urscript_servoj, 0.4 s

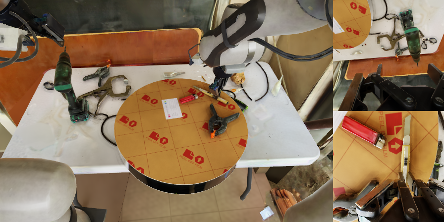R joints 16 13 1 -128 2 140 138, 516 -139 96, -2 3 -100, 85 -53 -3, 14. L joints 5 -62 6 -158 1 127 8, 354 361 396, 50 0 -87, -2 100 -1, 88. Camera -116 -4 694, 66 7 -75, 10 -100 -1
servoj([0.2741, 0.2248, 0.0256, -2.2333, 0.0309, 2.4442, 2.4001]) # right
rq_move(214) # right
servoj([0.0819, -1.0836, 0.1072, -2.7627, 0.0165, 2.2093, 0.1318]) # left
rq_move(0) # left

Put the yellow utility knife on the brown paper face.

servoj([0.2757, 0.2350, 0.0230, -2.2121, -0.0237, 2.4416, 2.4304]) # right
rq_move(255) # right
